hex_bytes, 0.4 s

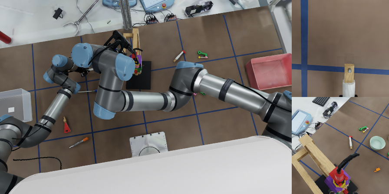R -94 791 336, 36 87 35, 68 1 -73, 31. L -456 1301 448, 23 96 14, -27 -7 96, 16. Camera 1347, -1 98 18, 100 1 0

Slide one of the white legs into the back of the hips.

5B39ABB149BD4D0C39A41578657640497759CBCFFF
